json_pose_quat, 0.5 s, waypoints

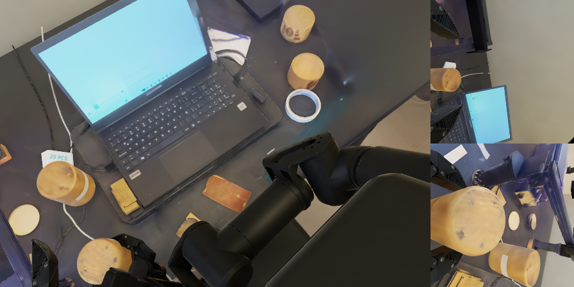R 301 265 55, 68 48 -56, 58 -81 0, 86. L 374 320 280, 92 -29 -25, -29 -96 2, 108. Camera 171 65 778, 26 -19 -94, -59 -81 0
{"right": {"position": [0.301, 0.265, 0.055], "rotation": [0.142, -0.841, -0.269, -0.447], "gripper": 0.086}, "left": {"position": [0.374, 0.320, 0.280], "rotation": [0.099, 0.783, -0.111, 0.604], "gripper": 0.108}}

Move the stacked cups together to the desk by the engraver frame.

{"right": {"position": [0.300, 0.267, 0.055], "rotation": [0.140, -0.841, -0.269, -0.448], "gripper": 0.108}}
